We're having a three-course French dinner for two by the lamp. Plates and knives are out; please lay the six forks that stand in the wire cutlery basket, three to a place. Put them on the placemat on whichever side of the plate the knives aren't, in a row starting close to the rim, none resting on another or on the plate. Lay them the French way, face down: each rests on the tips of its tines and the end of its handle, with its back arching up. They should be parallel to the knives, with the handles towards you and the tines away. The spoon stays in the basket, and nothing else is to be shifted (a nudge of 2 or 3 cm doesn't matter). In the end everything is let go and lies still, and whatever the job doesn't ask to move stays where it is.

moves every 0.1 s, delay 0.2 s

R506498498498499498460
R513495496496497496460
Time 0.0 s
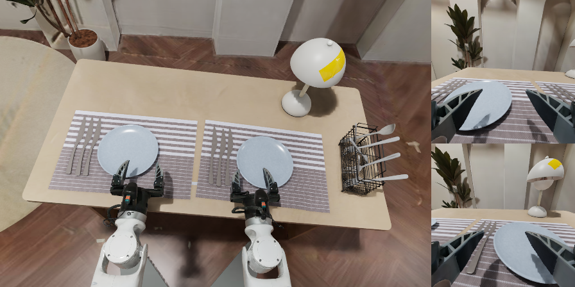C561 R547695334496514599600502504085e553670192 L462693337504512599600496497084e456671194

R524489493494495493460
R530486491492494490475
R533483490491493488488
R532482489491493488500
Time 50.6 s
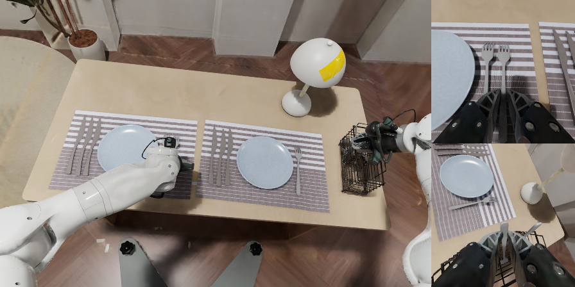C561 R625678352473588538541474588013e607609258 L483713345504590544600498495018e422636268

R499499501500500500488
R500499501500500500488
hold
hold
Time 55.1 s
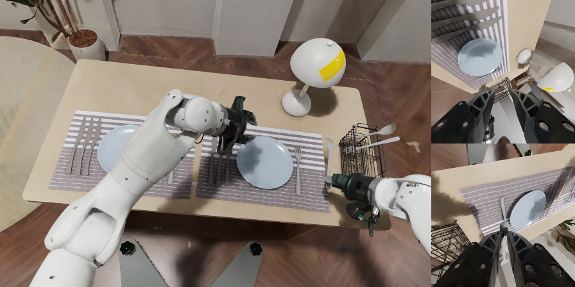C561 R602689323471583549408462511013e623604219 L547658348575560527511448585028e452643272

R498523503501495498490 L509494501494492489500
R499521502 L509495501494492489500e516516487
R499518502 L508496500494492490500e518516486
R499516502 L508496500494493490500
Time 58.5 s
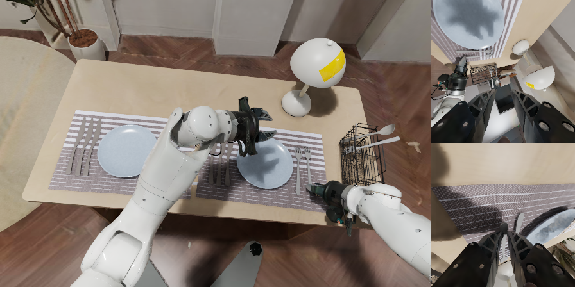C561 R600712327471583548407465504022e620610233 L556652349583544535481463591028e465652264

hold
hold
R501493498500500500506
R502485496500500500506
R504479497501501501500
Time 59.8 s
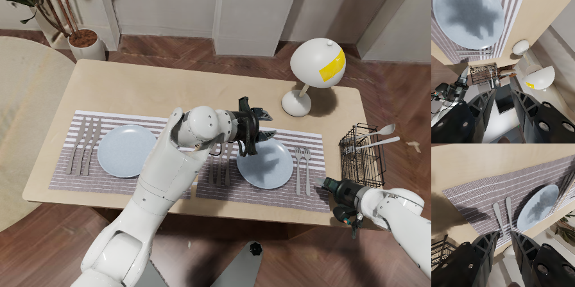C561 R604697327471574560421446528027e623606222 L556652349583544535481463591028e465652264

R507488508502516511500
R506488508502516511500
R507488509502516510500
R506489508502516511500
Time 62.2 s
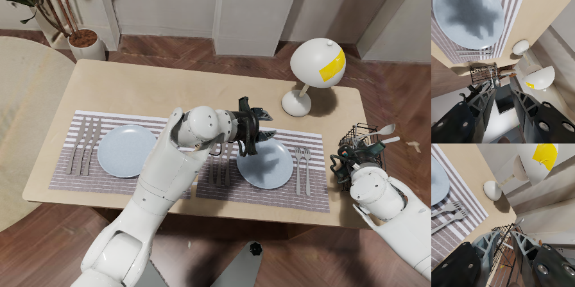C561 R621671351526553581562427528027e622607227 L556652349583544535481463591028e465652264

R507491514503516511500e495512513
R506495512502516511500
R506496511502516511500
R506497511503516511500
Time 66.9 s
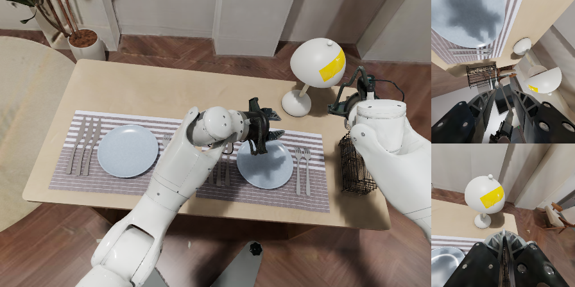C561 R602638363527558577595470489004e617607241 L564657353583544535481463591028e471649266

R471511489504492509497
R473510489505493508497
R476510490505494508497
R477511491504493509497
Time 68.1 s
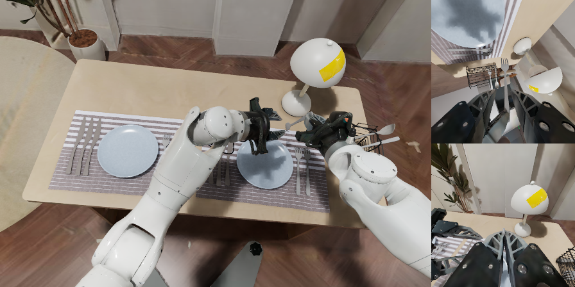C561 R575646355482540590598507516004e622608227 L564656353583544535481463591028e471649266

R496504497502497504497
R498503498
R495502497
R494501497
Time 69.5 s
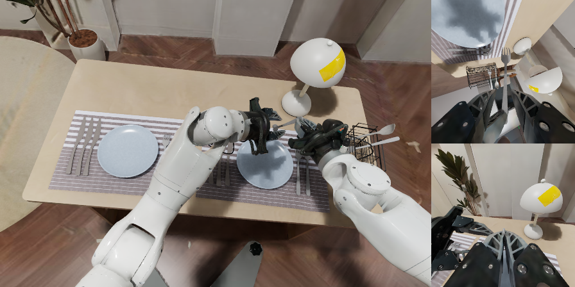C561 R570648353476536590597512521004e622608226 L565657354583544535481463591028e471648266

L507502504501501500500
L506501503
L507502503
L505500502
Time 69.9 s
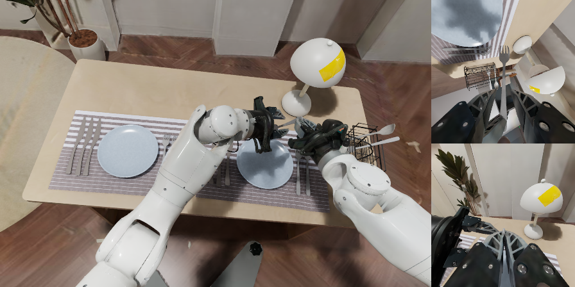C561 R570648353476536590597512521004e622608226 L568658355583543535481462591028e473646267

L504500502
L505500502
L505500501500500500473
L502499500500500500473e497497503
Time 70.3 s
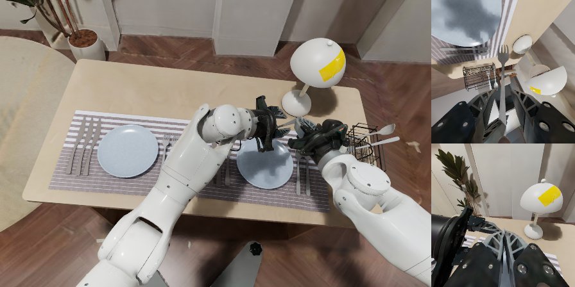C561 R570648353476536590597512521004e622608226 L570658356583544535482462591021e474644268

L501499500500500500486e496498503
L500500500500500500493
L500500500500500500493
L500499500500500500493
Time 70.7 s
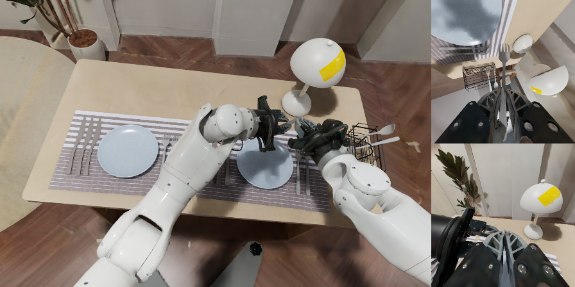C561 R570648353476536590597512521004e622608226 L570658356583544535482462591008e474644269

R500500499500499501525
R500500498500499501525
R504498493500501500518
R506495487
R511494482499499498500 L495504499501502502493
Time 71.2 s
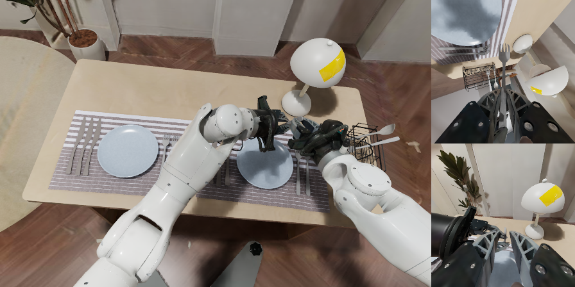C561 R570647351475536590597512522027e623607223 L570658356583544535482462591008e473644269

R517495479499498497500 L489509498502504504493
R525499484497497493500 L481516497505506508493
R529505490494495489500 L475520496507509512493
R533506497493494486500 L472522495507510513493
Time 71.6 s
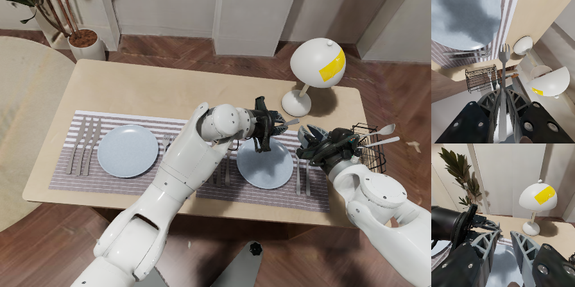C561 R575647344474540588596508525027e623604218 L566661356582547533489457590008e471644270

R535506501493494485500 L472520495507509513493
R535506503493494486500 L472520495507510513493
R534506504493494486500 L472520495507510513493
R533506506493494485500 L470519495507509513493
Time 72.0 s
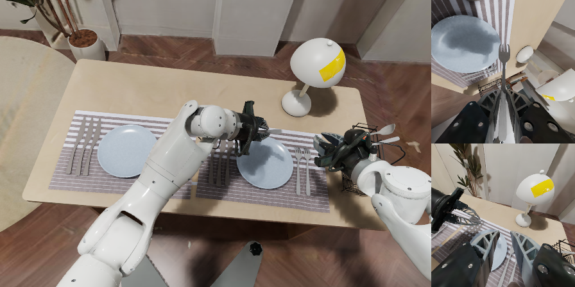C561 R588652342475557579593492535027e624602216 L555670354577559527510448585008e463644271

R532505507493493486500 L471519494507510513493
R532505508493493486500 L470518494507510514493
R534505508493494486500 L469518495507510514493
R532505508493494486500 L470516495508510513493e486503497
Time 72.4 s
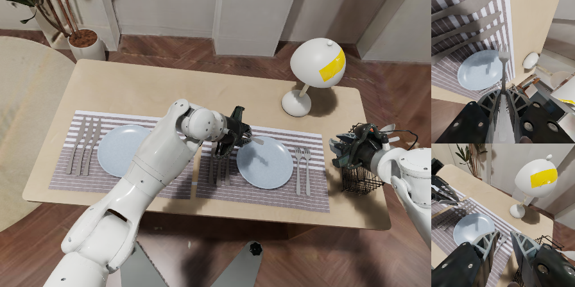C561 R600656343481571568585478548027e623604221 L542678352568570523532443576008e456644272

R532504508493493486500 L469516494507510513493e486504496
R531505508492493486500 L470516492506510512493
R532504508493494486500 L468517494507510513493
R530504508493493485500 L469516493507510513493
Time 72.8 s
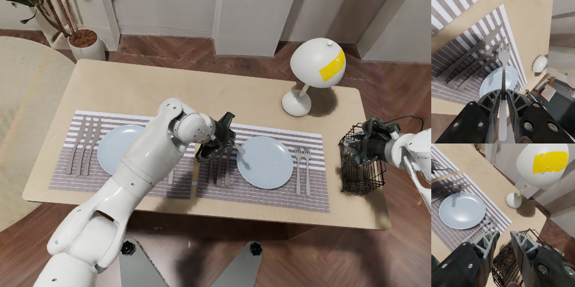C561 R613659345490582556573467560027e621605229 L529684350557579523553443563008e449644272

R529504507492493485500e491504524 L469515493506510513493
R527504508492493486500e490503525 L470515493506510513493
R526504508492493487500 L470514493507510514493
R526504506492493486500 L472513493507510514493
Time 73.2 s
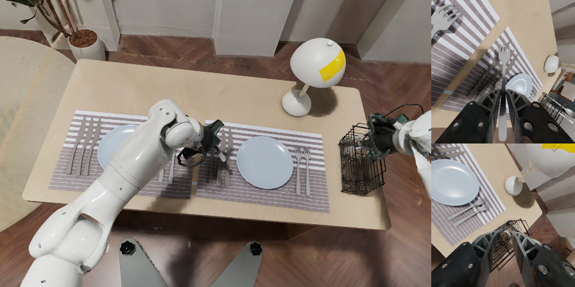C561 R625662347503589545557461572027e618606239 L516690349546586524571448548009e442644270

R524503506492494485500 L474512493506510513493
R522504505492494485500 L476512494506510513493
R520503505492493486500 L477512494507510513493
R519503504491493485500 L480511494507510513493
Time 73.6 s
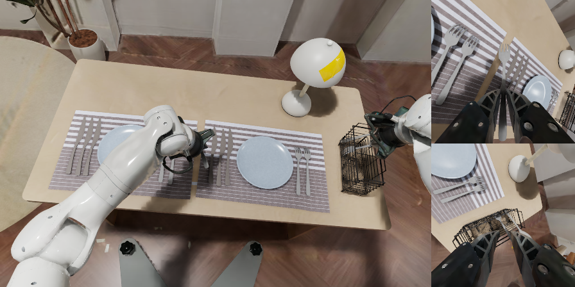C561 R636664349520592534539461584027e613605250 L504694347531590530587461529009e435643269

R518503503491493485500 L482511494506510513493
R515504503492492485500 L485510495506510513493
R516504502492493485500 L486510496507510513493
R512504502491493485500 L489510497507511513493
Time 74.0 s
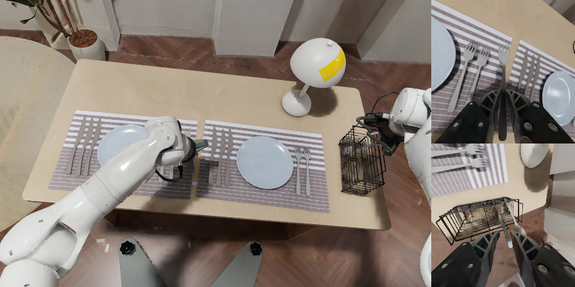C561 R642665351535590526523465591027e608604256 L497698346520592535595474515009e431643268

R511504502491493485500 L490510497506510513493e494495501
R510504501492493486500 L493510497505509512493e496495501
R510504500492494487500 L494508499505508510493
R507503500495496492500 L497506498503505506493
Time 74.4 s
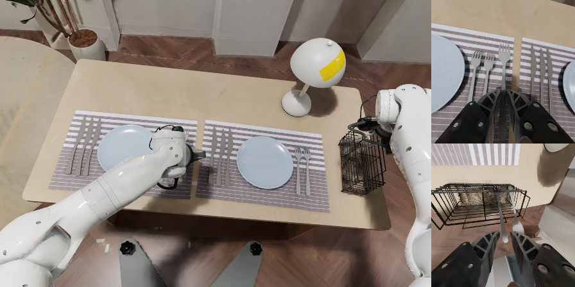C561 R646667352551584520506474596027e604604261 L493701346509590542600491500009e429642267

R505503500496497493500 L497506498501502503493
R507503500496496492500 L497507499
R504504501496497494500 L497507499
R505504500498499497500 L497508499
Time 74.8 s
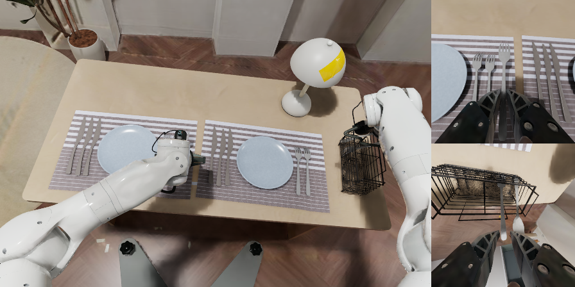C561 R649669352560578517496481598027e602605264 L492704345506589545600496495009e428642267

R506504500 L498509499
R505502499 L499507498
R503501499 L500504498
R501500500 L500502499
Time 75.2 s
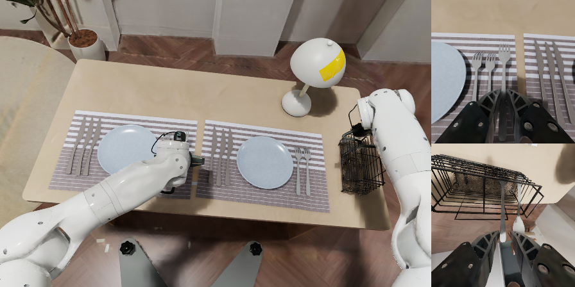C561 R650670352561577517496482598027e601606265 L492706345506589545600496495009e428642267

L500502499
L499502499
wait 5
R503504501499499499500 L500506499
R506508501 L500510498
R506509501 L501511497
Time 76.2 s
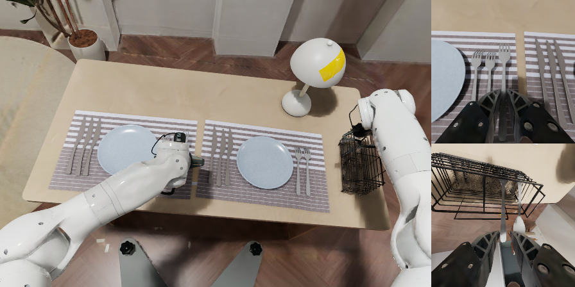C561 R651671352562577517495483598027e600606265 L491707345505589545600496495009e428643267

R505507500 L502508498
R503506501 L501507498
R504506501 L501507498
R502504501501499500500 L501505499
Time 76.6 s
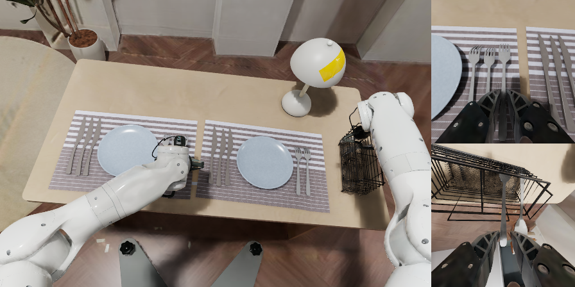C561 R653673353562577516494484598027e599608266 L491711344505589545600496495009e428644266

R502504500 L501504499
R503505500 L502505499
R503504500500500500472 L502504499501500501514
R501502500500500500472 L501502499501500500510
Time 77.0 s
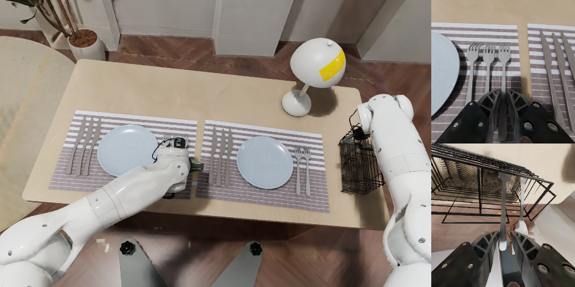C561 R654675353562576518493483598027e599608266 L491712344505589545600497495009e429644266

R500500500500500500485 L501501499500500500507
R499500500500500500489
R499500500500500500489
R500500500500500500489
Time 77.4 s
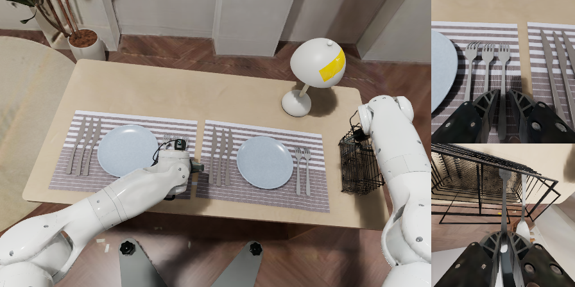C561 R654675353562576518493483598012e598609266 L492713344505589545600497495018e429644265

hold
R503494500 L500495499500500500510
R507487499 L500491498500500500510
R511474499 L500487498500501500506
R512466498 L501485499
R510462500 L500484500
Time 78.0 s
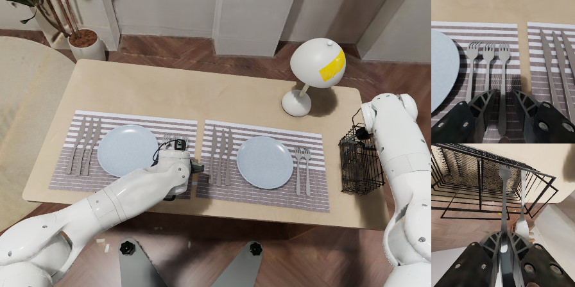C561 R657669352562577517493484598012e599606266 L491710342505589544600497495027e428644266

R508462500 L500484499
R507462500 L500485499
R508462500 L501486500
R508462499 L500487500
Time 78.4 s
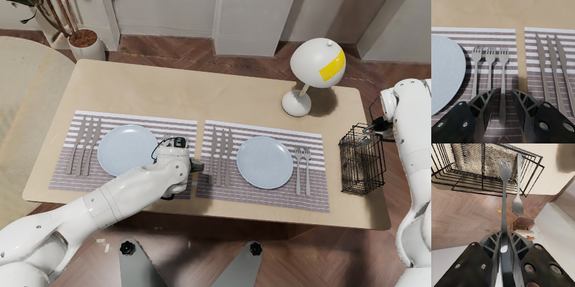C561 R659654352562577517493484598012e600600265 L491705341505589544600497495028e426643266

R507462499 L499488499
R495474495504499504490 L500488499
R483486489506498508490 L500489500
R477500486508496512490 L500489500
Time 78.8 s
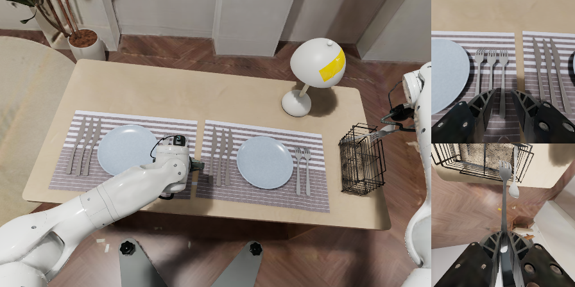C561 R660643351561577519493481598012e603596261 L491702341505589544600497495028e426642266

R473507488511494514490 L499490500
R474512487512495515490 L500490500
R474514487512496516490 L500491500
R475516487512497516490 L500491500
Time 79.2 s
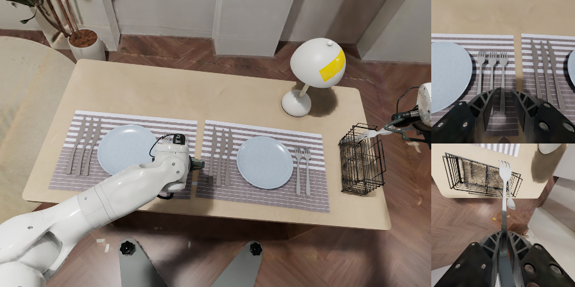C561 R650645346543583534493466594012e615597246 L491699340505589544600497495028e425641266

R476517486512498515490 L500492500e495491504
R477518486511500515490 L500492500e495489504
R477518487511501516490 L500492500
R478519487511502516490 L500493500
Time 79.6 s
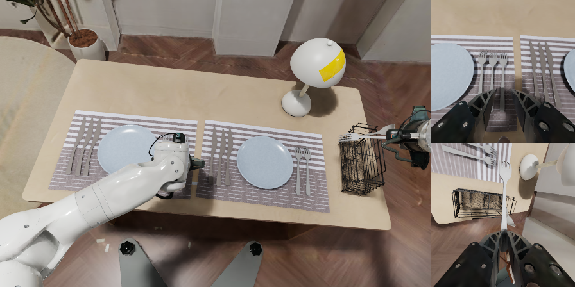C561 R639652341523583550500448585012e621600230 L491696339505589544600497495028e424639267

R479520486510503515490 L500493500
R479522486509504515490 L499495501
R480523486509505515490 L500496501
R481524486508507515490 L500498501e496491504
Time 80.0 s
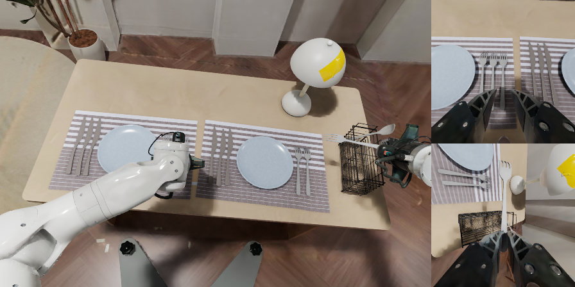C561 R628660337505575566520435573012e623602216 L491695339505589545600497494028e423637268

R481525486508508515490 L500498501e496489505
R481526488507510515490 L499497502
R482528487506511515490 L500498501
R482527488505511514490
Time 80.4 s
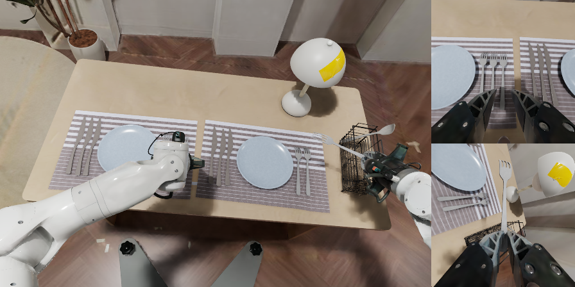C561 R620670333499566575544433560012e624602210 L491694339505589545600497495028e422636268

R483528487504512514490
R484527489503513513490
R485529490501514513490 Le497490504
R485527493500514512490 Le497490504
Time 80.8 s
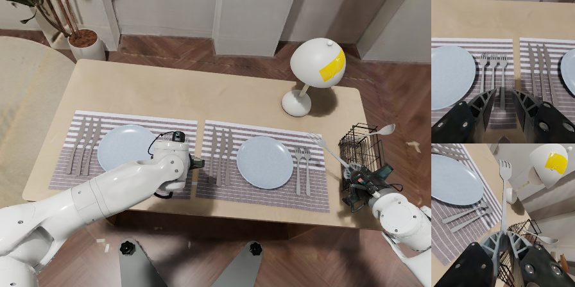C561 R615679330501560580564439546012e624602209 L491694339505589545600497494028e422635269

R487526493500515511490 L498499502
R489524495498516510490
R490524495496515510490
R492520498495515509490
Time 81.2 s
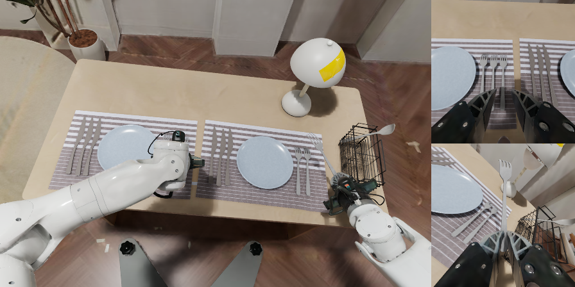C561 R610689327509561579583451528012e624604214 L491694339505589545600497494028e422633269

R495519498494516508490
R496516500493516506490 Le498492503
R498515501492516505490 Le498491503
R498512502490515505490
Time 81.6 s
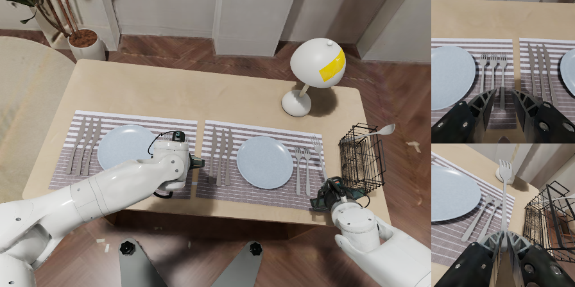C561 R608698326519569569593464510012e623607222 L491694339505589545600497494028e422633270

R499511502489514505490
R500507505489513503490e493511521
R501506504488512502490e492511521
R499504504493508502490
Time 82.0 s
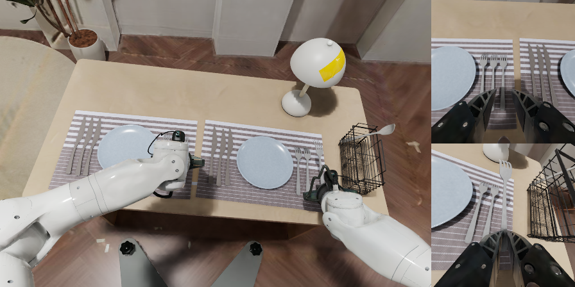C561 R608704325528583549596471494012e620610232 L491694339505589545600497494028e421631270

R501503504493506501490
R502506501490507501490 Le498492503
R501502505493506501490 Le498492503
R501502504496503500490
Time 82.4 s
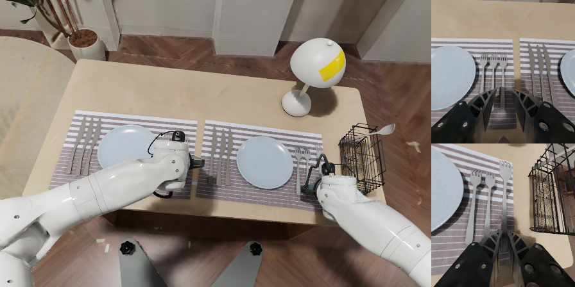C561 R608706325530589536595473488012e618612238 L491694339505589545600497495028e421631270

R502504503498502500490
R501503502
hold
hold
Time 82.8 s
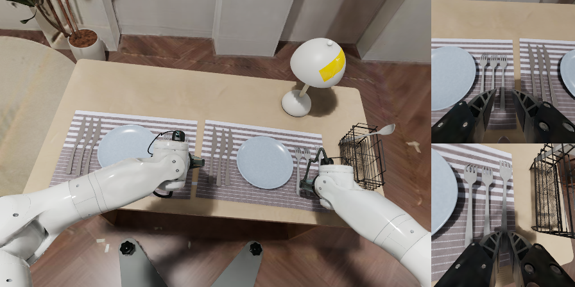C561 R608707326530590531595473486012e617613241 L491694340505589545600497494028e421629271

hold
hold
hold
hold
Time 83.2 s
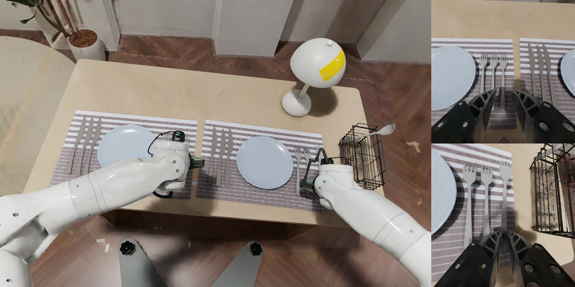C561 R608708326530590531595473486012e616613242 L491694339505589545600497494028e421629271

R500503502
R500506503
R500507502
R501507502
R500507502499499500490
R500505501
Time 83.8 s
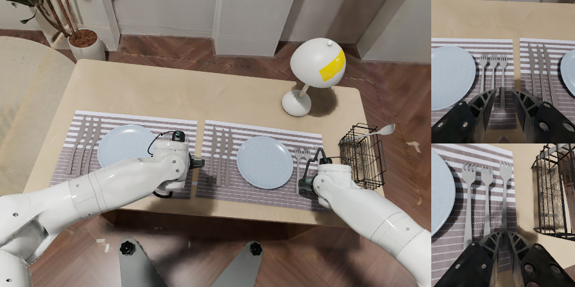C561 R608710327530590531595473486012e616614243 L491694339505589545600497494028e421629271

R501504500
R501504501
R500503501500500499514
R500502500500500499510
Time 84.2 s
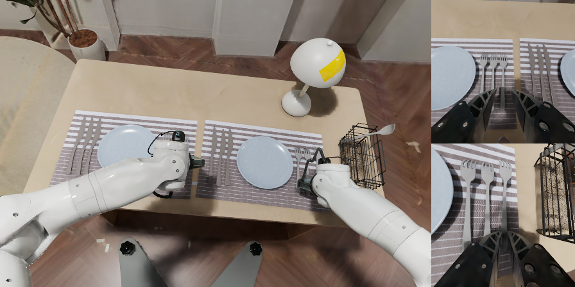C561 R608712328530590531595473487013e615615244 L491694339505589545600497494028e421629271

R501501499500500500507
hold
hold
hold
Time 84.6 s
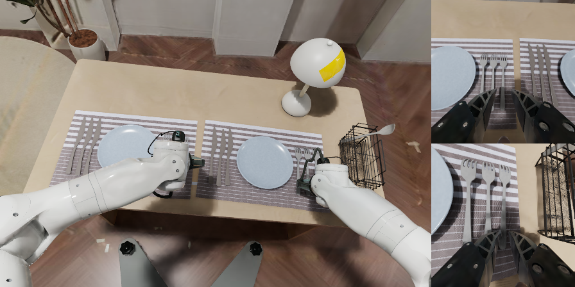C561 R608712328530590531595473487021e615615244 L491694339505589545600497494028e421629271

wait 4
R498493499500500500507
R497486498500500500507
R496480499
R496478499
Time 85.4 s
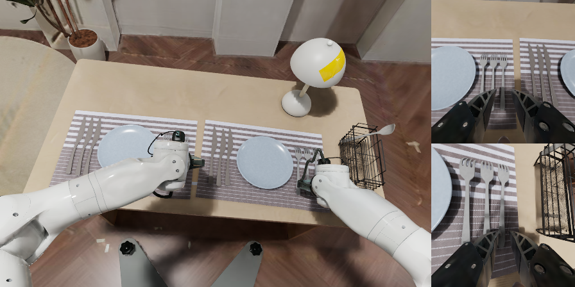C561 R608709327530590530595472487027e616614243 L491694339505589545600497494028e421629271

R496480499
R496481499
R496484499
R497485499
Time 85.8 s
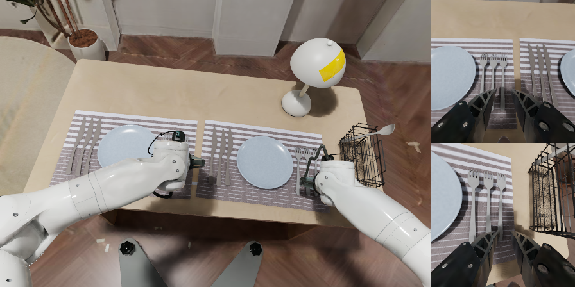C561 R607702326530590530595472487027e617611241 L491694339505589545600497494028e421629271

R497487499
R497487499
R497488499
R498489500
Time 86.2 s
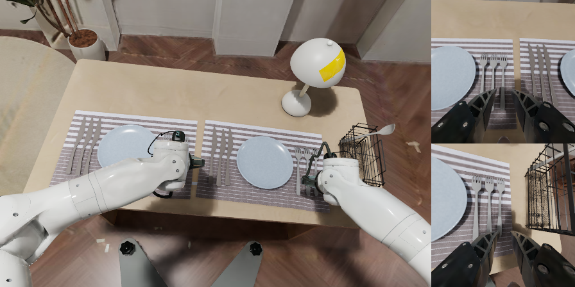C561 R606697325530590531595472487027e618610239 L491694339505589545600497494028e421629271

R498490500
R498491500
R498494500
R499497500
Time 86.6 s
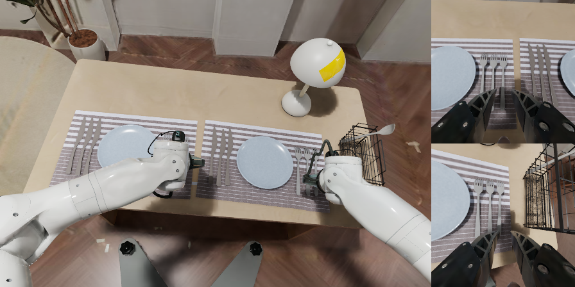C561 R605694325530590531595473487027e618609238 L491694339505589545600497494028e421629271

hold
hold
hold
hold
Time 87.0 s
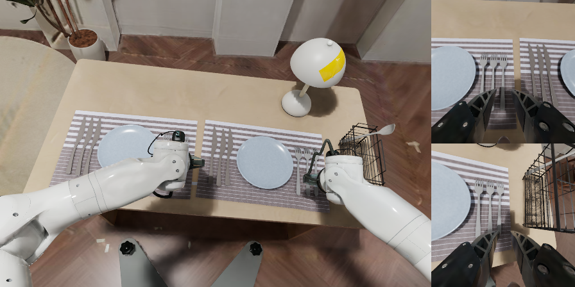C561 R605693324530590531595473486027e618609238 L491694339505589545600497494028e421629271

hold
hold
hold
hold
